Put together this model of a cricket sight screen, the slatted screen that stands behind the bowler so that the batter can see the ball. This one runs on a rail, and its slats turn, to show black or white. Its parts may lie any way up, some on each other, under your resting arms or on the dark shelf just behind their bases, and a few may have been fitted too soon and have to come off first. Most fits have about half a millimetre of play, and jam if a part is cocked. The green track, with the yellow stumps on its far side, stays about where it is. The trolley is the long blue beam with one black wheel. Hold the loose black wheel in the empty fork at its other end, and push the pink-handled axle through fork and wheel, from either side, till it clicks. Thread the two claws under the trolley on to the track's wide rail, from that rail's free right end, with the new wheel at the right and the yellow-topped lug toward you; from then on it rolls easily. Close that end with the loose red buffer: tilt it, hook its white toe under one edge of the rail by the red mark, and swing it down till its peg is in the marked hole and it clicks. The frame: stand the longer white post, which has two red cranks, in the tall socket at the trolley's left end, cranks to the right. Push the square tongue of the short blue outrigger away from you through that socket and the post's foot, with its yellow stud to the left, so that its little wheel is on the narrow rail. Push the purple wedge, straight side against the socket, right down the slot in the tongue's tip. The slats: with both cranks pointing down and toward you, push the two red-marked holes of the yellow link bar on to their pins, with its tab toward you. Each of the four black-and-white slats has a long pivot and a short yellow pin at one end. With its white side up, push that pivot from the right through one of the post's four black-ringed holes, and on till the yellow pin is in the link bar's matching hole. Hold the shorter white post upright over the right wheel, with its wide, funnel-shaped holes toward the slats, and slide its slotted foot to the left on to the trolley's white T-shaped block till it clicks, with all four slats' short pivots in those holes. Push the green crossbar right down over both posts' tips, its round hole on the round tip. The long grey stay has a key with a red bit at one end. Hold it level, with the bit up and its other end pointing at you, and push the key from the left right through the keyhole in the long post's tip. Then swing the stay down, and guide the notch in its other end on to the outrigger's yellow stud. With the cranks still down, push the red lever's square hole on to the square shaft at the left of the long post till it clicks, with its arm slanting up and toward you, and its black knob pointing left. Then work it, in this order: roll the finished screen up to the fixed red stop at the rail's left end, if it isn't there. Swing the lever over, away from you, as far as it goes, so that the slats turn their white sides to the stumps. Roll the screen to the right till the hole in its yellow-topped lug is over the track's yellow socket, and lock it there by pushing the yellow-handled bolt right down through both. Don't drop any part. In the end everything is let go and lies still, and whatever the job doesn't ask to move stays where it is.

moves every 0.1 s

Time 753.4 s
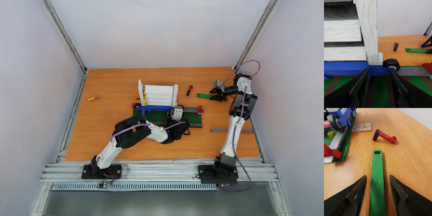C559 R583732416419558513518503598048 L522719381503523597600504496043

R495503499 L494488488
R494503499 L494487487
R495502499 L495486488
R494504498 L494486491
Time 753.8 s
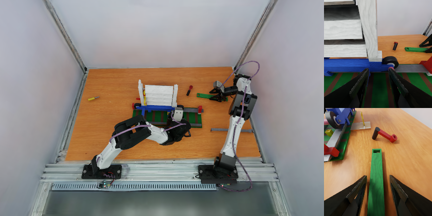C559 R584733417420558514518502598048 L522719378503523597600504496043

R494506497498499501500 L493487494
R494507496 L493488496
R494505496 L493488496
R494505496 L493488496
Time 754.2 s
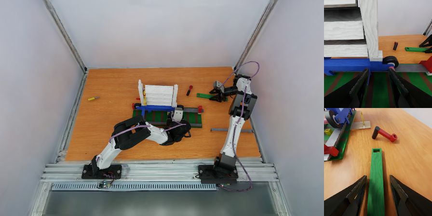C559 R584734417420558514518502598048 L521718378502523597600505497043

R494505496 L495489497
R494505497 L498492498
R494505496 L499498498
R494505496 L499503499
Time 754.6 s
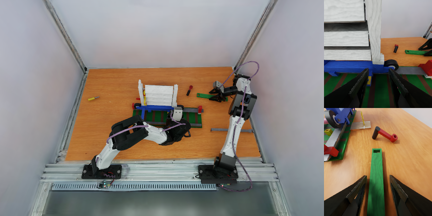C559 R583734416419558513518502598048 L520715377501522598600504498043

R495505497 L499504500
R498502498 L500503500
L501502500
L501502500
L501502500
L501502500
L501502500
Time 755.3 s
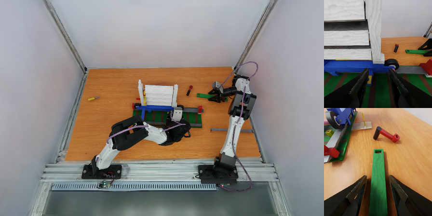C559 R582734416419557513518503598048 L520715377501522597600505498043

L501502500
hold
R500501500500500500469
R501501500500500500469
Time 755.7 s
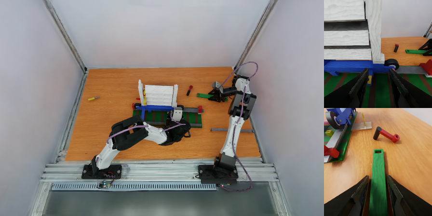C559 R582734416419557513518503598033 L520715377501522597600505498043

R501501500500500499479
R501501500500500499490
R501501500500500499490
R501501500500500499490
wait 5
R502492497 L498490502501504499500
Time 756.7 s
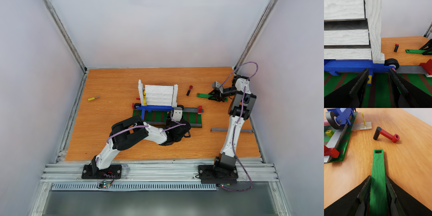C559 R582734416419557513518503598028 L520716377501522597600505498043

R503483495499500500490 L495478503502507498500
R499472497501499499490 L484460501504510496500
R496460498503498499490 L475440500507511494500
R487443503508496497490 L467421499511512491500
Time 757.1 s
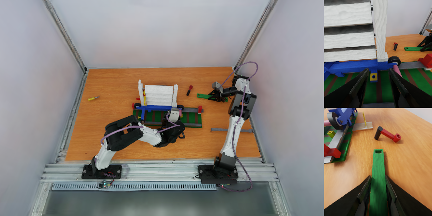C559 R582734415419557511517505598028 L515711374509522597599507489043

R487444505509496497490 L476432503511509490500
R479428511514495497490 L472437500512510492500
R471417511516495497490 L468446494513510495500
R478428510514497499490 L471461493510508498500
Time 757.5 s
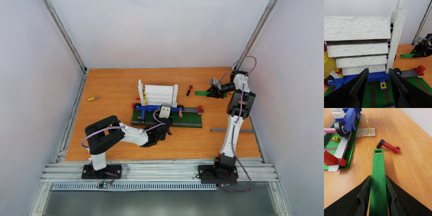C559 R576724416421561510512498599028 L506696373518513598598503482043

R473420508515496499490 L465451492512508496500
R473424505514497500490 L472453493512507495500
R471426503512497500490 L467462490512506497500
R468425500512497500490 L470465491512505497500
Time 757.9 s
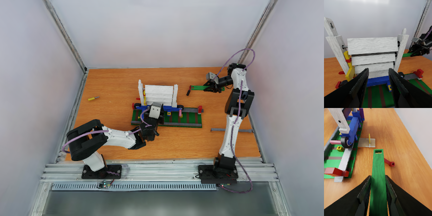C559 R568711417422562511507490599028 L496686370522505597597502478043

R476436499510498501490 L481473494509504497500
R477437497510499501490 L484479496507503498500
R477437495509499501490 L486481496507503498500
R473433493509499501490 L483484495506503498500
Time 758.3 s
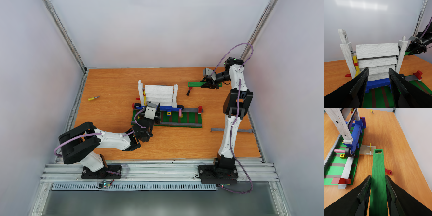C559 R563703417423563512505487599028 L493683368524500597597502476043

R476440493509499502490 L486486497505502498500
R474438491509499502490 L491485499505502497500
R474437489509499502490 L495487500504502498500
R471436486508499503490 L496490500504502498500
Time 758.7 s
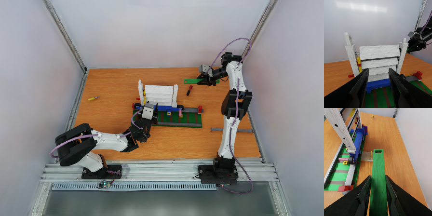C559 R555694415423563512503484599028 L490681367525498597597502475043

R475445488507499503490 L495491500503501499500
R474444485507499503490 L495492500503501499500
R474443483506499503490 L496492500503501499500
R471439480506500503490 L498493500
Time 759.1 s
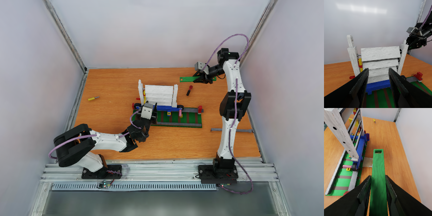C559 R547685412423563512501483599028 L489680368525496597597502475043

R476445482506499503490 L500496500
R475443480507500504490
R475443477506500504490
R472442475506500504490
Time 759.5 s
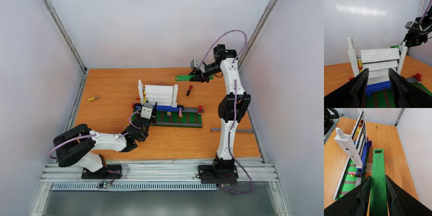C559 R540677407423563511501483599028 L489679367526495596596502474043

R476449478506500504490
R475451476504500505490
R476453474503501505490
R473452472502501505490
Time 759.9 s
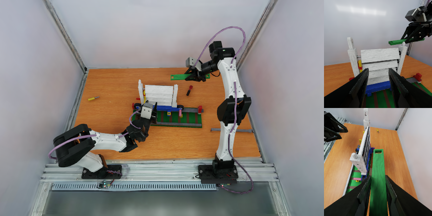C559 R533669401423563510501485599028 L489679367526495596596502474043

R478456477504500504490
R476454475504500505490
R477454473503501505490
R473451469502502506490
